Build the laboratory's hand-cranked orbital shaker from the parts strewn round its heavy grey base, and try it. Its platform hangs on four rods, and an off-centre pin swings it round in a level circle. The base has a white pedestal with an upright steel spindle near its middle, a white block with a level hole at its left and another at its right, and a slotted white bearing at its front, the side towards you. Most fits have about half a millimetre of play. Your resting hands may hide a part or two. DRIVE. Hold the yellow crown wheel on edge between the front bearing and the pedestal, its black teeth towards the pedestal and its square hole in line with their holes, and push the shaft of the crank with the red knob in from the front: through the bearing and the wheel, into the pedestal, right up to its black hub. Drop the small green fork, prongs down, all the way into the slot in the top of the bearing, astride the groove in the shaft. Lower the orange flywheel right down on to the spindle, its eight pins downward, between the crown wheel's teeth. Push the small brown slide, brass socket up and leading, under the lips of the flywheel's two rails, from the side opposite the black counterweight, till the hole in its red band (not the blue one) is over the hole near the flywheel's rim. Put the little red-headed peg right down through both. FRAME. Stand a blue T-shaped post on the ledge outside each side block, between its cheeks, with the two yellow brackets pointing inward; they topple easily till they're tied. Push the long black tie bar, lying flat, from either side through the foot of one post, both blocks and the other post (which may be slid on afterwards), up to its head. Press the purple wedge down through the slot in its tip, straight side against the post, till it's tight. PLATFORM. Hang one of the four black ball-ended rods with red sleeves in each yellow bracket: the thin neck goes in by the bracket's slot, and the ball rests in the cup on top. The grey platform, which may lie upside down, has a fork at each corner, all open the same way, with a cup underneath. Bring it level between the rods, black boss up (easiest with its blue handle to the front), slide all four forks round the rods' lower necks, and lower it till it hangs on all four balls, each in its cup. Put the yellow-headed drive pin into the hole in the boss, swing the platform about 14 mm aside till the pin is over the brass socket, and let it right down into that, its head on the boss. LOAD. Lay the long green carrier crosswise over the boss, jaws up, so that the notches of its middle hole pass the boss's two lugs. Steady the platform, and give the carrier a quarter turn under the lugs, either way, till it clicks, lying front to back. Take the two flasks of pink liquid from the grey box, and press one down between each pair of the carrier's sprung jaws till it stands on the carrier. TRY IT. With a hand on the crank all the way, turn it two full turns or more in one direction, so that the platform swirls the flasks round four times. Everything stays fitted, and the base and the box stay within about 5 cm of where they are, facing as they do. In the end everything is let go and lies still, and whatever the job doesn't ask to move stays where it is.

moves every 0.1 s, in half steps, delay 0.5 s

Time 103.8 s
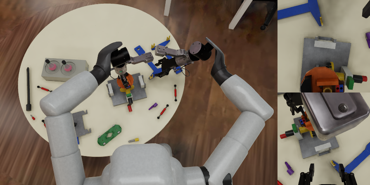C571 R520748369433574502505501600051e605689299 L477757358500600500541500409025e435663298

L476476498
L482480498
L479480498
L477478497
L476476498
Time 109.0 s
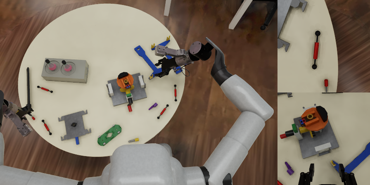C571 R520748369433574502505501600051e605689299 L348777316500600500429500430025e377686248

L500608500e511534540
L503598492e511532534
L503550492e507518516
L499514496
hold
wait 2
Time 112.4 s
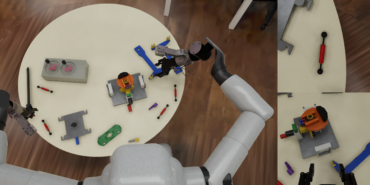C571 R520748369433574502505501600051e605689299 L354783319505600504429506430010e377688249

L756456559518494424492e512528530
L749436549516488421492e514532529
L737418539510482418492e515534527
L713404531505476415492e518538527
L679400525497472416492e519542526
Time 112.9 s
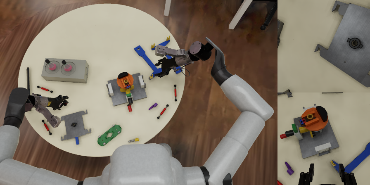C571 R520748369433574502505501600051e605689299 L403783339549584524443552436010e379691254

L642406521492468419492e521544522
L610418519485464423492e522546520
L582440516477462430492e522546517
L556462512472460436492e522546512
L537484506469460444492e522544509
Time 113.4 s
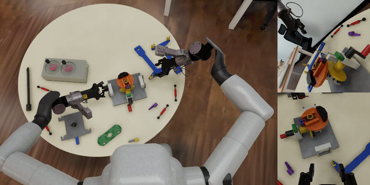C571 R520748369433574502505501600051e605689299 L464759353586521548514579440010e383700262

L524506499466464453492e521542505
L516522490465468461492e520538503
L512532483467470468492e518534502
L512534480468476475492e517530500
L510532479474482481492e513524499
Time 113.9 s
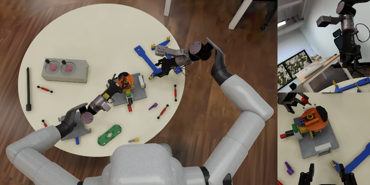C571 R520748369433574502505501600051e605689299 L481744360562485577575539447010e388711266

L506524483482488487492e510518499
L507516487487494493492e507512499
L503506494494498497492e503506500
hold
hold
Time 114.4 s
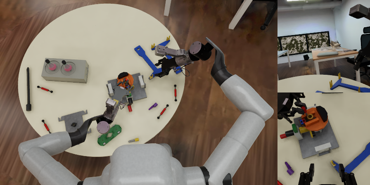C571 R520748369433574502505501600051e605689299 L482750358538495592592506462010e392718266

hold
hold
L501506499
L500508497499502501492
L500510497499504501492
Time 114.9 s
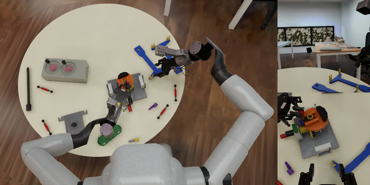C571 R520748369433574502505501600051e605689299 L483752356534500594594499466010e393720266

L499508499
L497504500
hold
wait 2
L500506500
L500508500
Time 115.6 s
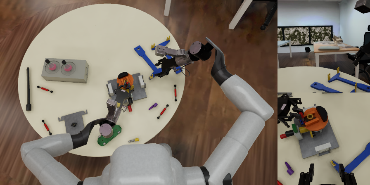C571 R520748369433574502505501600051e605689299 L483753356536501593593499464010e393720266

L500508500
L501508499
L503510500
L503510500
L503510500
L501510499
L501510499
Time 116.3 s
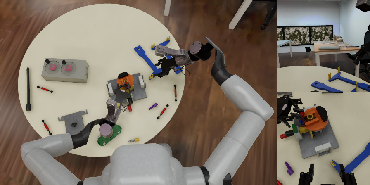C571 R520748369433574502505501600051e605689299 L483754356535501593593499465010e393720266

L501508499
L503508500
L501512499
L501512499
L499510499
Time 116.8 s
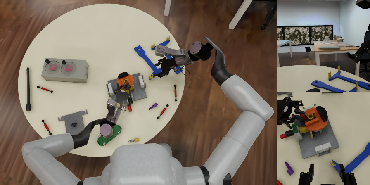C571 R520748369433574502505501600051e605689299 L483757356535501594594499465010e394721266

hold
hold
hold
L500502500500498500514
L500500500500498500511
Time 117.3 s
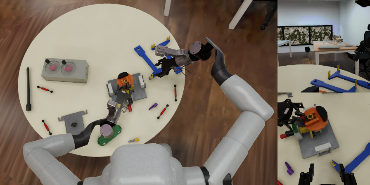C571 R520748369433574502505501600051e605689299 L483758356536501593593499464010e394722266

L501500501500500500508
hold
hold
hold
hold
hold
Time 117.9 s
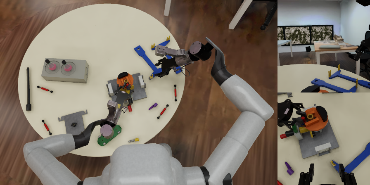C571 R520748369433574502505501600051e605689299 L483759356535501594594499465019e395722266

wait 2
R533534491494510500500e522510482
R608610463477532500500e559532443
R673674426462550495500e585542407
R660658418465546492500e571530412
R577578448482522495500e533512454
R517520481494504500500
R499502496
hold
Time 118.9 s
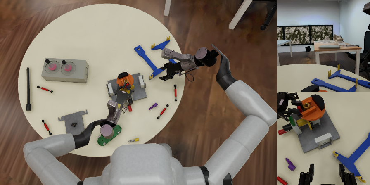C571 R532759366433574506519509598051e610692294 L483759356535501594594499465020e395722266

hold
hold
hold
hold
hold
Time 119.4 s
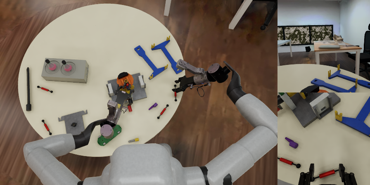C571 R547774358436577506533520592051e618695284 L483759356535501594594499465020e394721266

L497474503e492488500
L497420506e479466498
L500372503e469450497
L503382497e473456495
L501436496e487478498
L500484497
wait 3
L504502501500502503500e501500501
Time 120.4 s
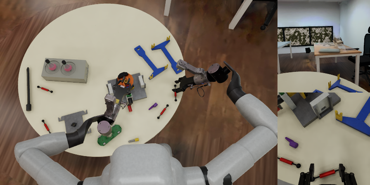C571 R547774358436577506533520592051e618695284 L483739356536501593593499464020e390715266

L517506512500506508500e507504507
L535512525502512517500e514508517
L547518538501518524500e522510526
L557528548499522531500e529512533
L558534558496522534500e536514537
L557546562491522537500e543516542
L548554562484520535500e547514543
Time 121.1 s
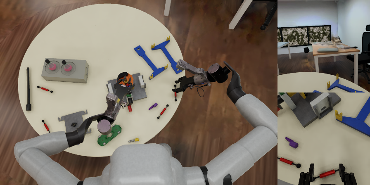C571 R547774358436577506533520592051e618695284 L486740357539503592592504461020e391714267

L537558559477518533500e550514543
L529562550470516532500e554512542
L522560540464512526500e556510541
L516556526461508520500e556508538
L513550510459506515500e553506532
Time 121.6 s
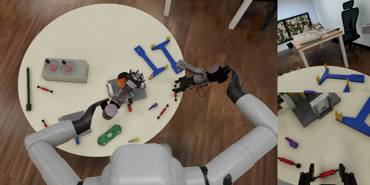C571 R547774358436577506533520592051e618695284 L501751369553522582577526442020e399718275

L510542496457506510500e549504528
L510530487459504506500e545502524
L510520485466502502500e538502519
L512512486475500499500e528502512
L506506492486500500500e518500507
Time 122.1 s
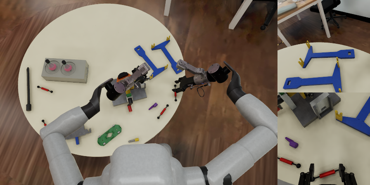C571 R547774358436577506533520592051e618695284 L507768377553559561562522425020e412720285

Le507500504
hold
hold
hold
hold
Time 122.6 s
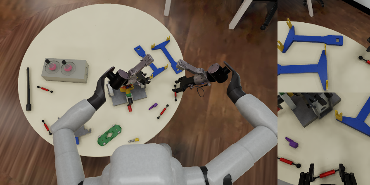C571 R547774358436577506533520592051e618695284 L509775373552576539559501419020e421721289

L506508506
L513518510
L517524512
L515524507
L511530506
L507536502
L504544499
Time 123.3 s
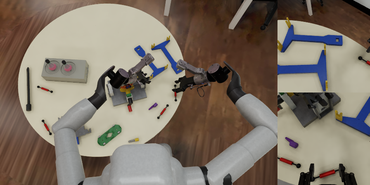C571 R547774358436577506533520592051e618695284 L510776374552577538559500419020e423721290

L500548494496500504500
L500554492494500506500
L503536494
L503534494
L504516501
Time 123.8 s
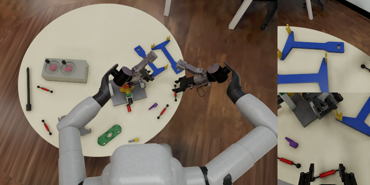C571 R547774358436577506533520592051e618695284 L515775378554574540559500419020e428721292

L507512502
L506514500
L504516499
L503520497
L504524496
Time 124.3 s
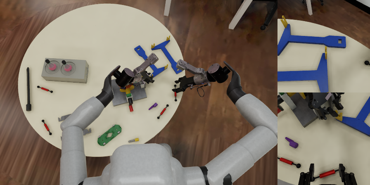C571 R547774358436577506533520592051e618695284 L515783378552577538559500419020e431722292

L502524493
L500526492
L502530490
L503532492
L496526499
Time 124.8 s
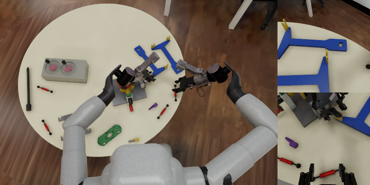C571 R547774358436577506533520592051e618695284 L517783380553576539559500420020e433721293

L494522503
L491522503
L490518501
L486516500
L486516500
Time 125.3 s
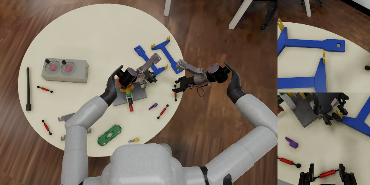C571 R547774358436577506533520592051e618695284 L520785380553576538558499419020e435722293

L486516500
L486516500
L486516500
L486516500
L486516500
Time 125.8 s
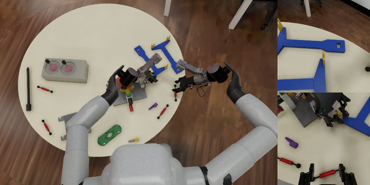C571 R547774358436577506533520592051e618695284 L521786380554576538558499419020e437722294

L486516500
L486516500
L486516500
L486516500
L486516500
L486516500500498503481
L486516500500498503481
L486516500499498504490
L486516500
L486516500
L486516500
L484504498
L486492497
L489480500
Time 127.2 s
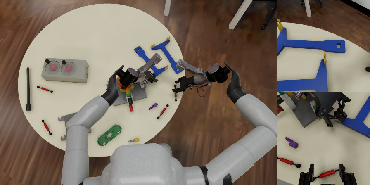C571 R547774358436577506533520592051e618695284 L521786380553576538558499419005e437722294

L494472503
L500466503
L501466501
L500466503
L500466503
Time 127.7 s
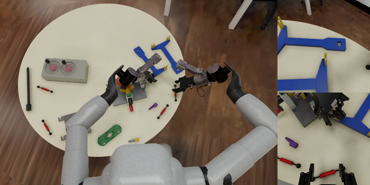C571 R547774358436577506533520592051e618695284 L519785380552577537559499419005e436721294

L500478503
L500490503
hold
hold
L509490495500498492496e492510494
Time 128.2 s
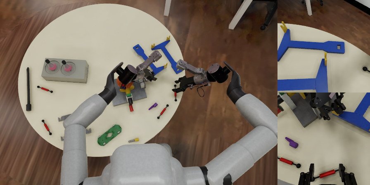C571 R547774358436577506533520592051e618695284 L518778380551577537559499419005e434719294

L529470481499492473496e479532478
L539444468498486452496e465556458
L528420465497478439496e456570440
L498408474496472441496e453570431
L476416481497474453496e462556437
L475442491499482470496e474536456
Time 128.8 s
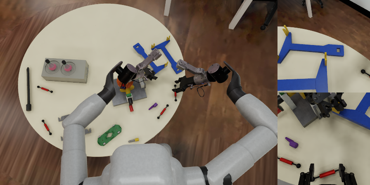C571 R547774358436577506533520592051e618695284 L520774379554575538560497420005e432720293

L487476496500492486496e488516479
L497494497
hold
hold
hold
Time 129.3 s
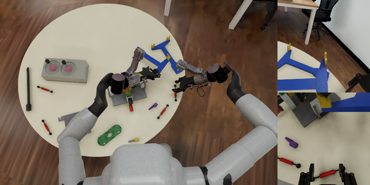C571 R547774358436577506533520592051e618695284 L521754374573546551567466434005e423734281

L510492493499498490496e502508493
L530468477495492469496e508528473
L543440458487484443496e518554447
L535418450476476420496e527572419
L497416456466464407496e533576396
L450432468457454406496e534572379
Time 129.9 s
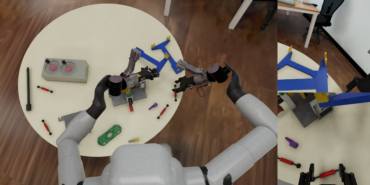C571 R547774358436577506533520592051e618695284 L521753373574543551567463435005e422737277

L413464476448452414496e534558373
L400494480448456425496e532542383
L410514481456464443496e526526403
L442518483472480465496e517514437
L478508491490492487496e508506473
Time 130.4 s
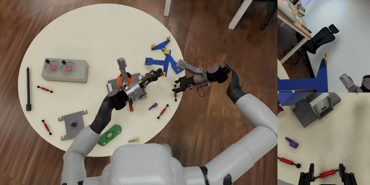C571 R547774358436577506533520592051e618695284 L524735365576507565541418460005e427749261

L496500499
L503498497
L503498497
L503498497
L504498499
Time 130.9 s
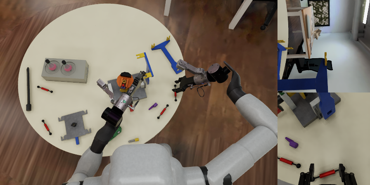C571 R547774358436577506533520592051e618695284 L505734361554500584501400500005e433758239

L504498499
L504498499
L504500499
L504500499
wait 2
L499502499
L496504499
L494508497
L494506497
L493506498
L492506500500502500496
L490506498
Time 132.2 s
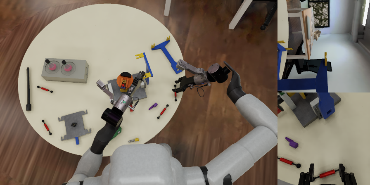C571 R547774358436577506533520592051e618695284 L504734361553500585500400500005e433758238

L492506500
L497504500
hold
hold
hold
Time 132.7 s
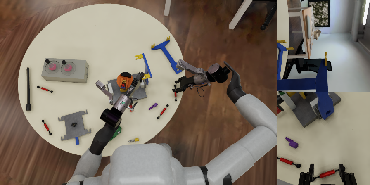C571 R547774358436577506533520592051e618695284 L503735361554500584500400500005e432758237

L497502497
L494502497
L492500497
L492498497
L493498498
L493500498
L492498497
L492498497
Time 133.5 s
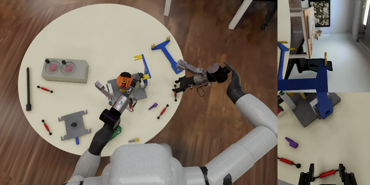C571 R547774358436577506533520592051e618695284 L502736360554500584500400500005e431757236

L494500497
L496502499
L496502499
L497502500
hold
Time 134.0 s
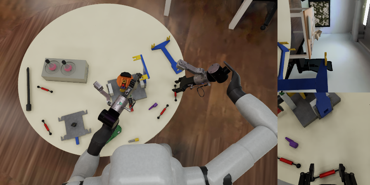C571 R547774358436577506533520592051e618695284 L501736360554500584500400500005e430757235

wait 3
L500500500500500500533
L500500500500500500533
L500502500499500501526
L500502500499500501508
hold
hold
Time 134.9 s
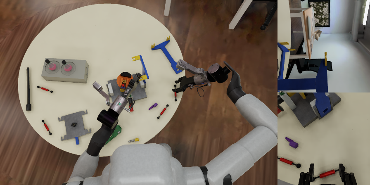C571 R547774358436577506533520592051e618695284 L500737360554500584500400500010e430757235

hold
hold
hold
hold
hold
